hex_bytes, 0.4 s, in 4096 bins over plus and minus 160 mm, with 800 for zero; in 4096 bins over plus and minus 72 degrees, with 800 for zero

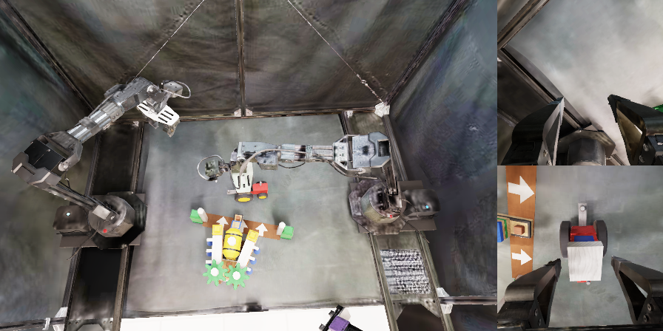R -20 919 362, -1 100 0, -6 0 100, 63. L -300 858 533, 0 100 0, 85 0 -52, 57. Camera 1033, 0 91 42, 100 0 0

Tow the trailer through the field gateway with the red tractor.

7FA8067F780080080001C8008008008008008001C1
